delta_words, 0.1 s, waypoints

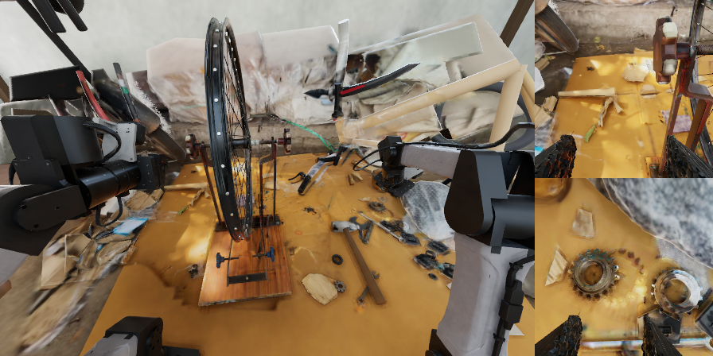R 455 404 532, 47 80 37, 42 16 -89, 39. L -283 176 371, -8 26 96, 100 6 6, 57. Camera 556, -2 52 85, 100 4 0

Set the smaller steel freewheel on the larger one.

R right 14 down 48 near 30 tipnear 11 cw 1 tipleft 2 close 1 L right 2 up 22 tipaway 5 tipright 3 close 1
